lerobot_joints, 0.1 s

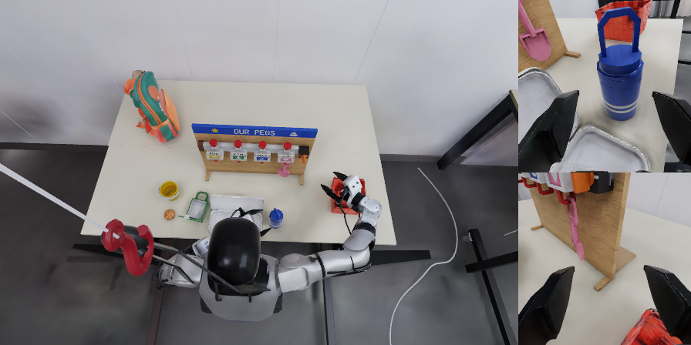R joints -54 -84 80 41 106 -27 69, 340 -286 162, 68 70 -20, 72 -69 2, 62. L joints -14 32 -41 -37 -15 29 -8, 211 -60 74, 47 -85 -25, -88 -45 -11, 66. Camera -107 -45 1069, 46 1 -89, 4 -100 1
{"right_j1.pos": -53.9, "right_j2.pos": -84.3, "right_j3.pos": 79.9, "right_j4.pos": 40.6, "right_j5.pos": 105.9, "right_j6.pos": -26.9, "right_j7.pos": 69.1, "right_grip.pos": 77, "left_j1.pos": -13.8, "left_j2.pos": 32.5, "left_j3.pos": -41.4, "left_j4.pos": -37.4, "left_j5.pos": -14.6, "left_j6.pos": 29.0, "left_j7.pos": -8.0, "left_grip.pos": 81}

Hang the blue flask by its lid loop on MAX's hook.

{"right_j1.pos": -53.0, "right_j2.pos": -84.4, "right_j3.pos": 79.0, "right_j4.pos": 40.3, "right_j5.pos": 105.3, "right_j6.pos": -26.6, "right_j7.pos": 68.8, "right_grip.pos": 78, "left_j1.pos": -12.7, "left_j2.pos": 29.4, "left_j3.pos": -42.3, "left_j4.pos": -35.9, "left_j5.pos": -16.2, "left_j6.pos": 30.2, "left_j7.pos": -6.7, "left_grip.pos": 82}
